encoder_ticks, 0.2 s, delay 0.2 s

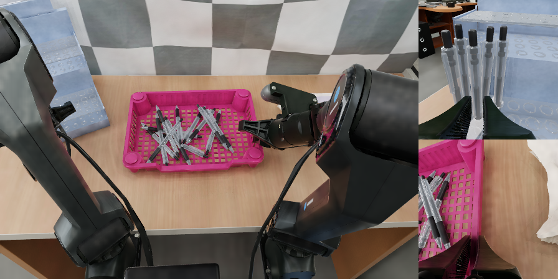R joints -21 78 -18 66 31 -73, 239 -132 44, 50 34 -80, 4 -93 -37, 7. L joints 39 98 -14 6 -60 -2, 283 369 83, 78 53 -32, 57 -82 3, 12. Camera -192 1 581, 62 -3 -78, -2 -100 2
1812,2938,1839,2799,2399,1216,7,2486,3164,1883,2122,1364,2021,12

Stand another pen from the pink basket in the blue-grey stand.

1812,2942,1841,2789,2400,1225,1,2458,3057,1909,2147,1478,2017,26
